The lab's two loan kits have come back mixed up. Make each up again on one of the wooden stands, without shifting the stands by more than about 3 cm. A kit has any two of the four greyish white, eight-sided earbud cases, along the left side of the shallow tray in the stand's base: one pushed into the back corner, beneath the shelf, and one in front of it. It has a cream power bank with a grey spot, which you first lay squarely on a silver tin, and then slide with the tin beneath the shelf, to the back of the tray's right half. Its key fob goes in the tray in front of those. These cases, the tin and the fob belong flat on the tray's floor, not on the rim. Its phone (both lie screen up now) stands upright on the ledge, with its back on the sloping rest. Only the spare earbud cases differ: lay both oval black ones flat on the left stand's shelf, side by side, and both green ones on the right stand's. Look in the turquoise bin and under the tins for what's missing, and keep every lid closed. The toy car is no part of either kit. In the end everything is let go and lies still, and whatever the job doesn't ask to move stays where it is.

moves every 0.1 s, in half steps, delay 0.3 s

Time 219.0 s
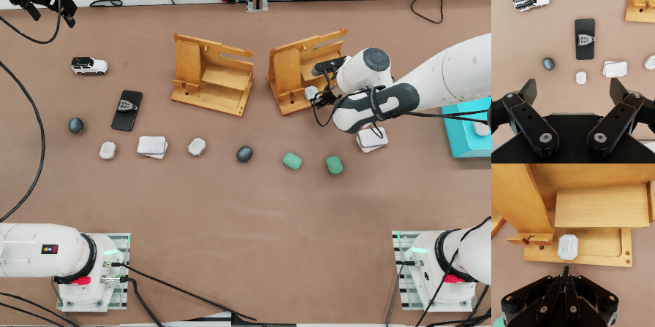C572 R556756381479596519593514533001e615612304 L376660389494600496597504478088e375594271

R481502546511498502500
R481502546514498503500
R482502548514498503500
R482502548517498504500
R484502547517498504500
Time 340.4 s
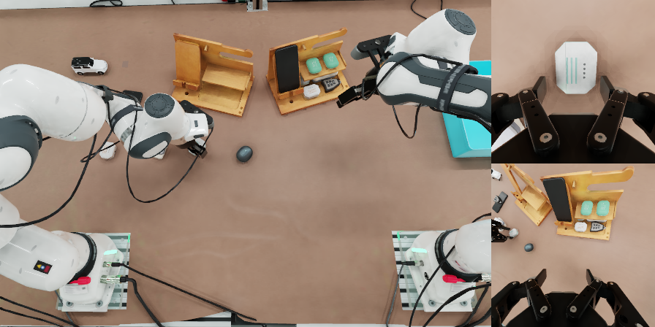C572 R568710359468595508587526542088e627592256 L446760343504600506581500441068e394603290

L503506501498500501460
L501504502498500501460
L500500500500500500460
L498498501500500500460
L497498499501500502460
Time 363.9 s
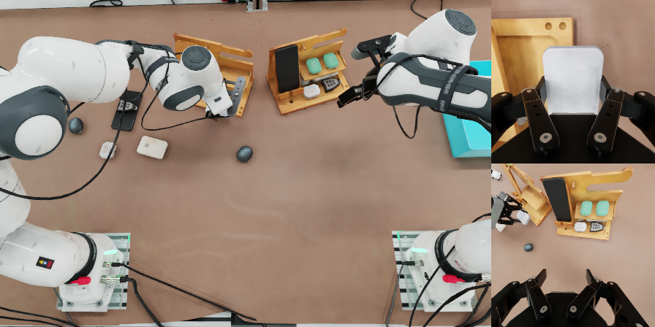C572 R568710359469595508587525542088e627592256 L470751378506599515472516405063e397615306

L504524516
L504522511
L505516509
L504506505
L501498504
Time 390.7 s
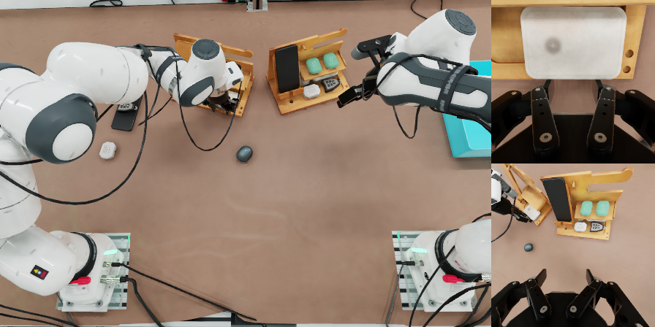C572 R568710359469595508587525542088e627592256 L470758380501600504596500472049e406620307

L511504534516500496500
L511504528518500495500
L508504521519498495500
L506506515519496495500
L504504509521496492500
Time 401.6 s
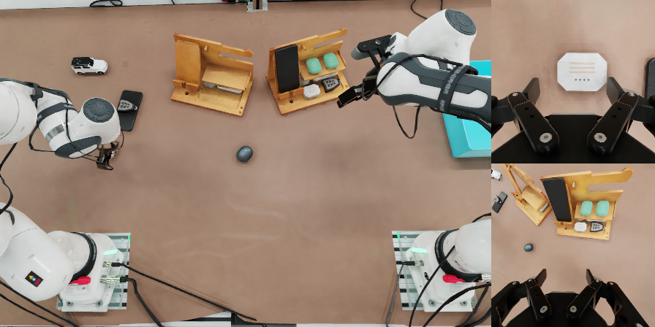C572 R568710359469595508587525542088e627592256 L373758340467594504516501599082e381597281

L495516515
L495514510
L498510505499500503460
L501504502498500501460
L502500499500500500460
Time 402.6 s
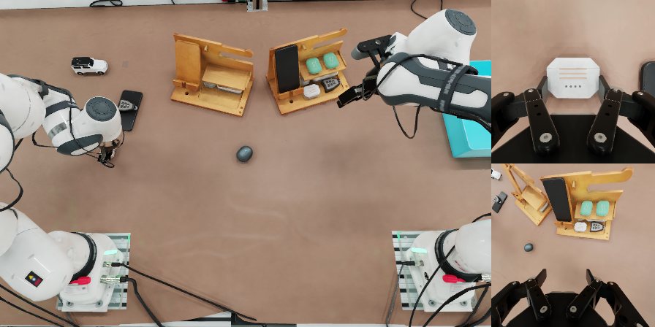C572 R568710359469595508587525542088e627592256 L372761343466594505516500599060e384599285

L500496496
L500496496
L500496496
L500496496
L500496496
L500496496
L501496497
L503496497
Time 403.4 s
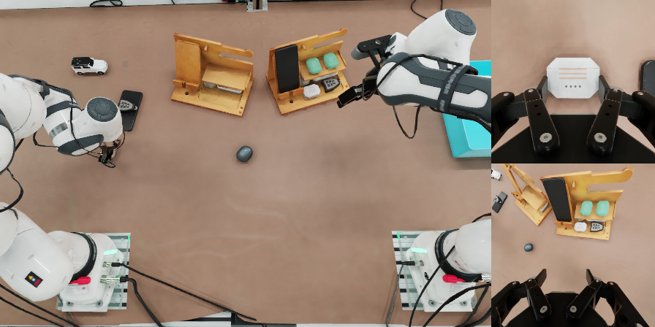C572 R568710359469595508587525542088e627592256 L373761343466594505516500599060e385599285

L503496497
L503498497
hold
hold
hold
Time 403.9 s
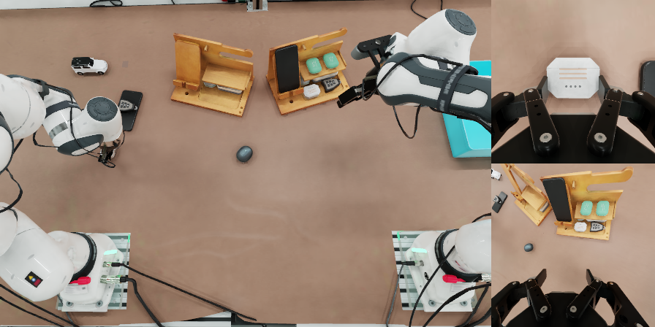C572 R568710359469595508587525542088e627592256 L373760343465594505515500599060e384599285

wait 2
L503476501
L503454501
L527420509500518500490
L551394515499532498490
L583394522500552500490
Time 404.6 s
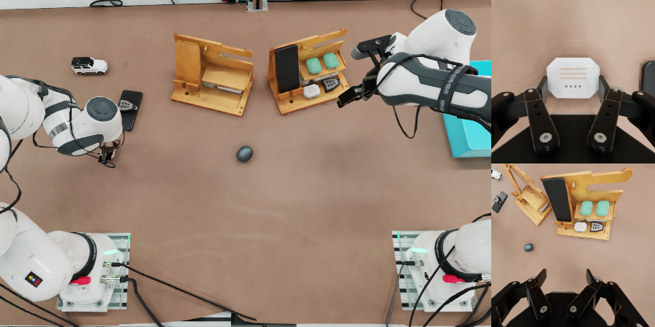C572 R568710359469595508587525542088e627592256 L373760342465594505515500599060e384598284

L604406527502566499490
L616422531503574501490
L617436532501578504490
L613446538500580506490
L611450545503582507490
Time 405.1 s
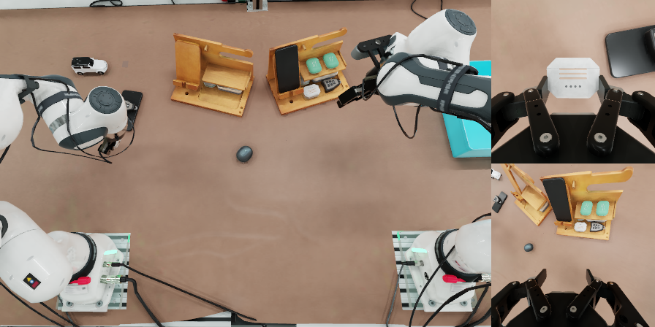C572 R568710359469595508587525542088e627592256 L383745346466593512535501594060e375593269

L611452556505582509490
L615456561507582508490
L619462564508582505490
L620468563508584505490
L621478565510584505490
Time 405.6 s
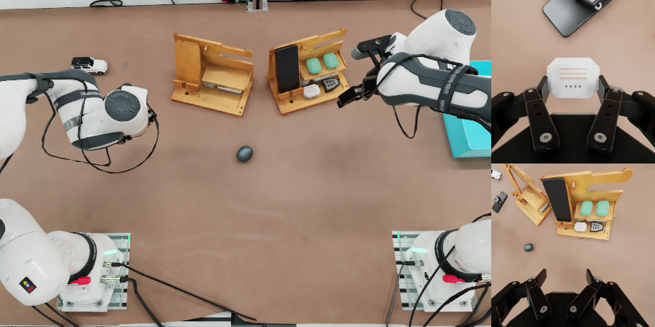C572 R568710359469595508587525542088e627592256 L408733350476593527579502561060e373592263

L624488566511584507490
L626500566511584507490
L628508567509586507490
L621542589509574507490
L613574611507562506490
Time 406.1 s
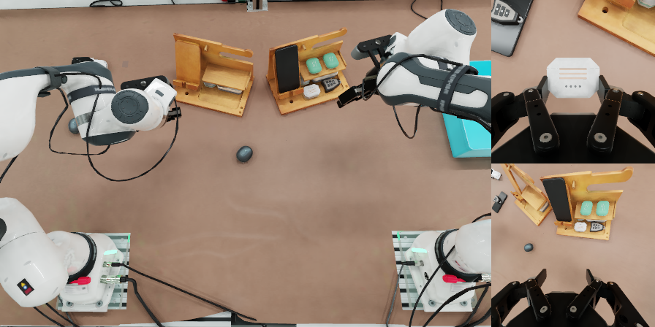C572 R568710359469595508587525542088e627592256 L430725357493592539599501515060e376592264

L590614630504542505490
L571644642502524506490
L554652636501514504490
L545646624501508502490
L537618602500508500490
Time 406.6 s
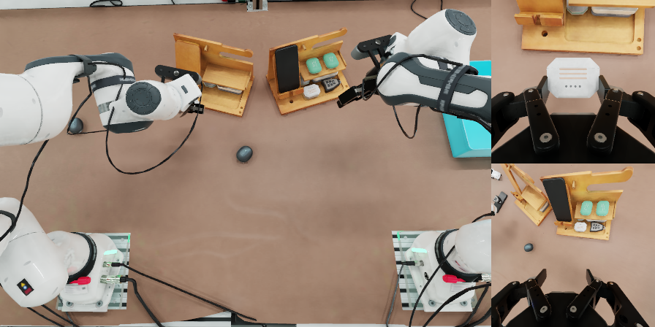C572 R568710359469595508587525542088e627592256 L448729369508590543597503477060e389597276

L529592583502506499490
L522560558502506499490
L516536537502506499490
L513524523
L508520514
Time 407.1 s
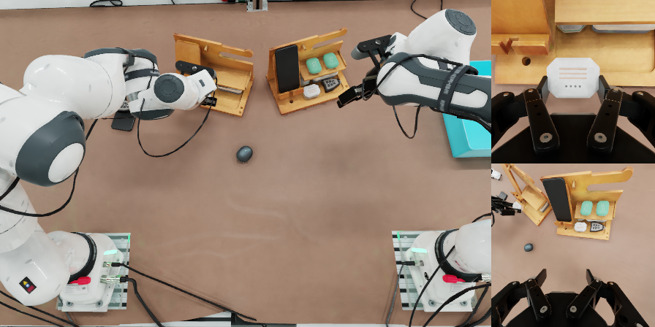C572 R568710359469595508587525542088e627592256 L454749386507590543597505474060e406610294

L504522511
L504524509
L504524509
L504522509
L505516507
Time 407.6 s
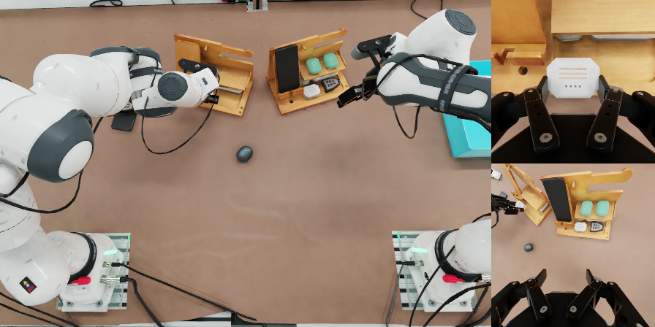C572 R568710359469595508587525542088e627592256 L455750389507590543596505473060e408613296

L504506505
L503498501
L502494499
L499492498
L497494497
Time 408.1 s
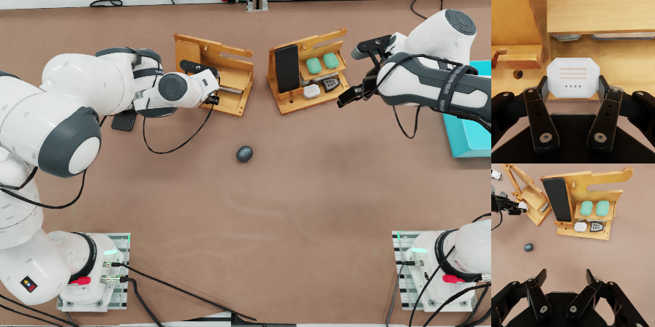C572 R568710359469595508587525542088e627592256 L455754390508590543596504472060e409615299

L496494495
L496494495
L496494495
L496494495
L496494495
L496496495
L496498495
L495500493
L495500493
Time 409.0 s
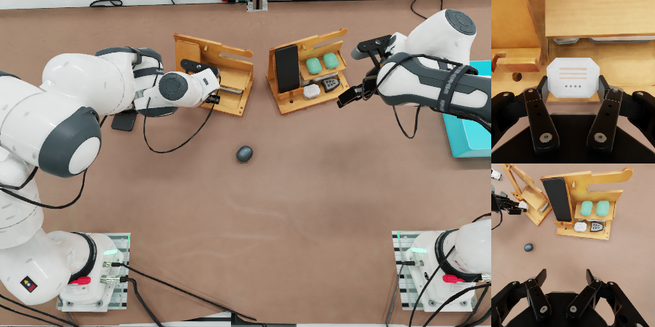C572 R568710359469595508587525542088e627592256 L456753391509590543596504472060e409615299

L496500495
hold
hold
hold
hold
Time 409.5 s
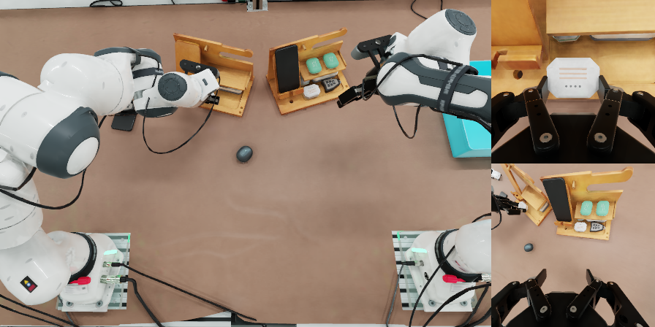C572 R568710359469595508587525542088e627592256 L456753390509590543596504472060e409615298

L500508506
L502514512
L505520518
L509524522501500502490
L510530526
L513534529
L513530529
L513526527
L511522524
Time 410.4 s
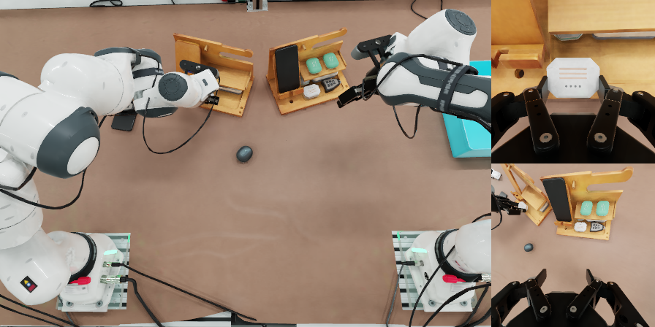C572 R568710359469595508587525542088e627592256 L455754390508590543596505472060e409615298

L510518522
L510518520
L509516518
L509514512
L507508506
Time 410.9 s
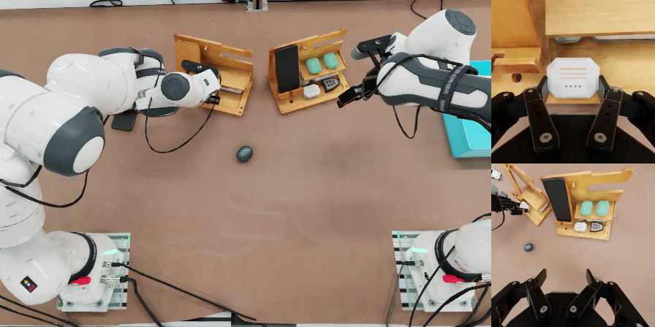C572 R568710359469595508587525542088e627592256 L456756392507590543596506472060e410617300

L507502502500500500514
L504498499500500500507
L503494497500500500507
L499496496
L497496497
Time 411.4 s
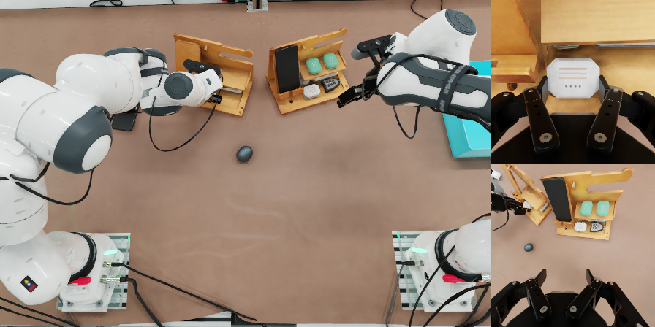C572 R568710359469595508587525542088e627592256 L457758394507590543596506472061e412619302

L495496498
L497496497
L497496497
L497496497
L497496497
L497496497
L497496497
L492484486
L490472474
L484452453
L480438435
L444426427497498503500
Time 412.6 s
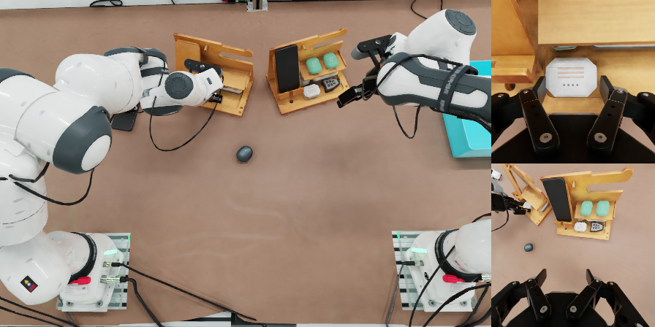C572 R568710359469595508587525542088e627592256 L457758394507590543596506472067e412619302

L412420426493498503500
L366430446486496503500
L337440466482494503500
L319458481479492502516
L318470488479492502516
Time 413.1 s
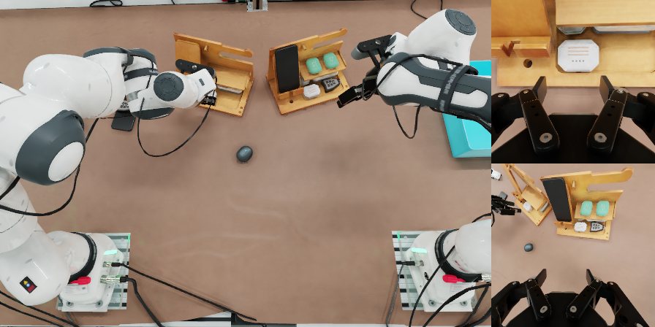C572 R568710359469595508587525542088e627592256 L451747386506591542596506473067e404609294

L327488489480492499516
L337500489480494499500
L345512491480494499500
L349520496480492499500
L367530499483492500500
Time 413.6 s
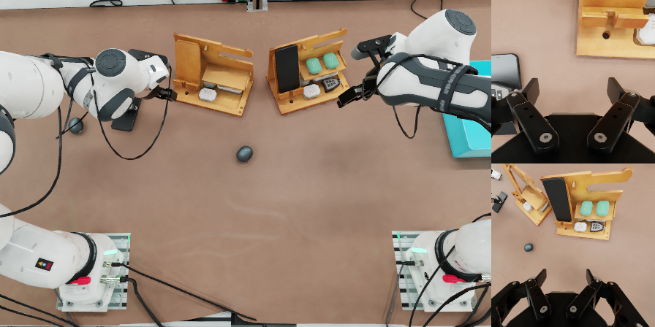C572 R568710359469595508587525542088e627592256 L416740384503596529597503477083e384600288

L384536504485492499500
L427544506489494500500
L461552510493496498500
L493544515
L506532521
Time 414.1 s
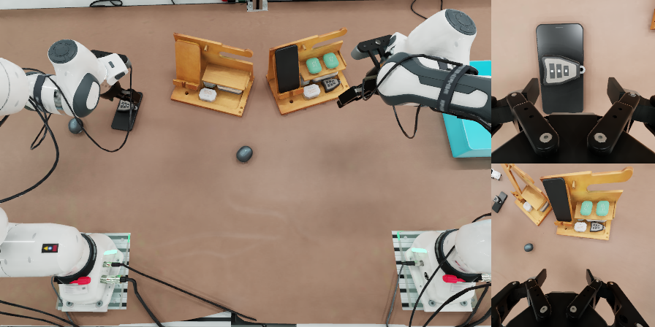C572 R568710359469595508587525542088e627592256 L386744382502598517598502481083e376599288

L508518527
L508510527
L507508525
L506508521
L506508515
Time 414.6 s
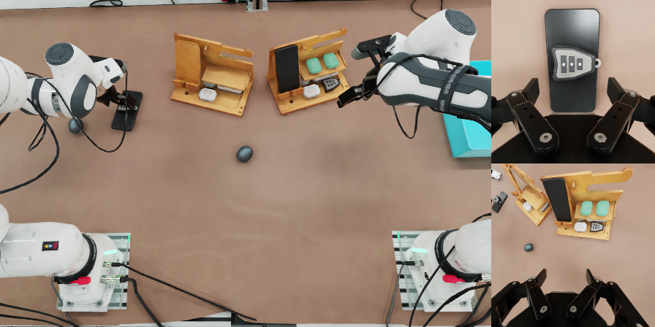C572 R568710359469595508587525542088e627592256 L383749380502599514598501482083e374601292

L503506507
L501504504
hold
hold
L499496496
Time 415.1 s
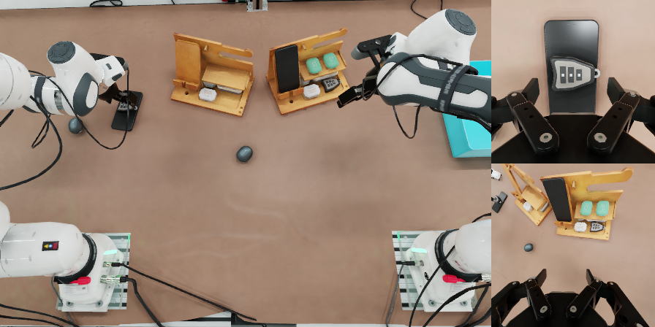C572 R568710359469595508587525542088e627592256 L383750383502599515598500482083e374602294

L499496496
L499496496
L499496496
L499496496
L499496496
L499496496
L499496496
L499496496
L499496496
L499496496
L499496496
L500498496
L500500494
L500500496
hold
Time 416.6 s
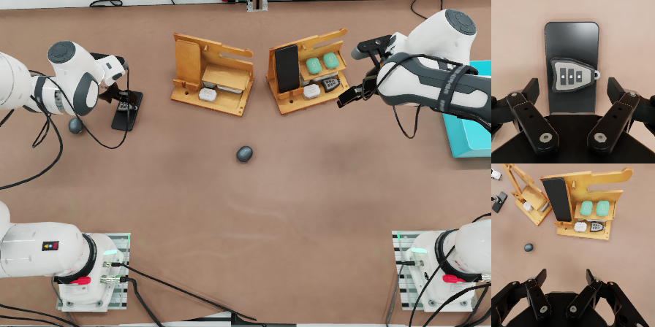C572 R568710359469595508587525542088e627592256 L384750384502599515598500482083e374602294

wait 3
L501512502
L501526504
L502538506
L502550510
L503556514
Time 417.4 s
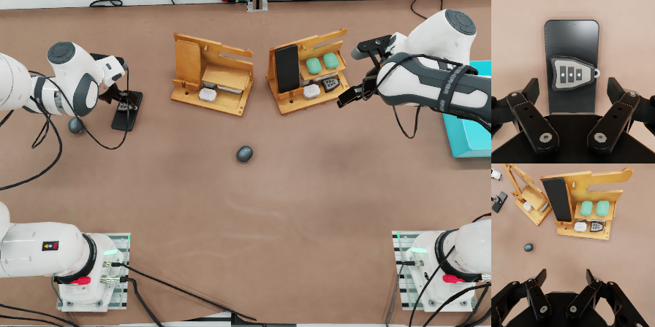C572 R568710359469595508587525542088e627592256 L383750383502599515598500483083e374602294

L502558516
L498548518
L497534520
L496524523
L496518523
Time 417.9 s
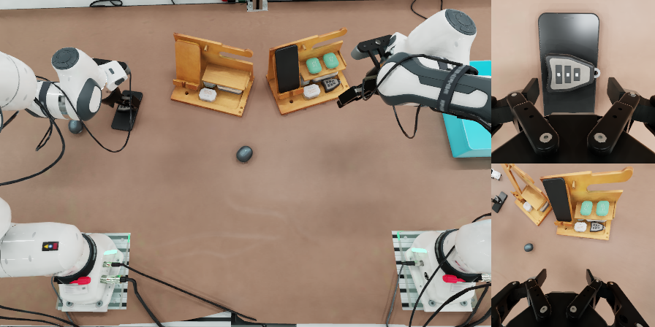C572 R568710359469595508587525542088e627592256 L384755382503599515599500483083e374604297

L496516523
L497516520
L498516518
L499514513
L498510507500502500460
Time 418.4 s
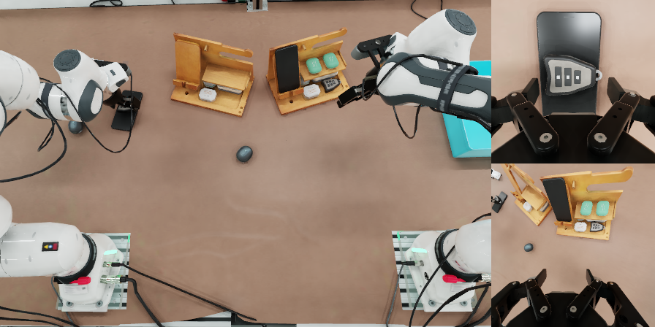C572 R568710359469595508587525542088e627592256 L384757383503599515599500483083e374605299

L499504503500500500460
L497498499500500500460
L497494499500500500460
L499494496500500500460
L499494496500500500460
